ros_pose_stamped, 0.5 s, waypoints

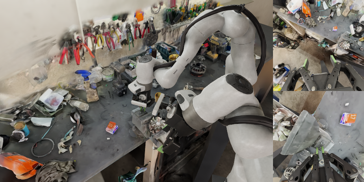R 506 -46 125, -1 1 -100, 100 5 -1, 15. L 346 356 397, 48 -2 -88, -2 -100 2, 88. Camera 324 808 997, 20 -74 -64, -96 -27 1
right_pose: {position: {x: 0.5058, y: -0.0459, z: 0.1253}, orientation: {x: -0.689, y: -0.725, z: -0.003, w: 0.007}}
right_gripper: {position: 0.0149}
left_pose: {position: {x: 0.3464, y: 0.3558, z: 0.3974}, orientation: {x: 0.969, y: -0.008, z: 0.248, w: 0.010}}
left_gripper: {position: 0.0875}

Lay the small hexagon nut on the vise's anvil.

right_pose: {position: {x: 0.5054, y: -0.0457, z: 0.1247}, orientation: {x: -0.690, y: -0.724, z: -0.004, w: 0.008}}
right_gripper: {position: 0.0146}
left_gripper: {position: 0.0876}
